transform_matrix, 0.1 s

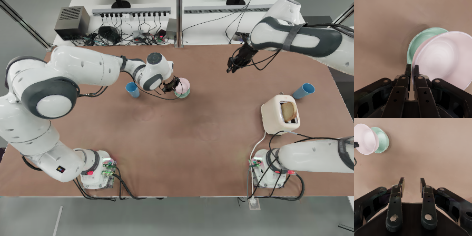R 477 -287 284, -7 27 -96, 26 -93 -28, 30. L 464 44 114, 15 -22 -96, 56 -79 27, 3. Camera -52 19 932, 35 1 -94, 0 -100 -1
right matrix: 0.963 0.259 -0.071 0.477 0.269 -0.926 0.267 -0.287 0.003 -0.276 -0.961 0.284; gripper: 0.030
left matrix: 0.817 0.558 0.146 0.464 0.577 -0.786 -0.223 0.044 -0.010 0.267 -0.964 0.114; gripper: 0.003

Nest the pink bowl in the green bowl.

right matrix: 0.963 0.260 -0.071 0.477 0.270 -0.925 0.266 -0.287 0.003 -0.275 -0.961 0.284; gripper: 0.029
left matrix: 0.816 0.558 0.155 0.468 0.579 -0.785 -0.222 0.037 -0.003 0.271 -0.963 0.105; gripper: 0.000
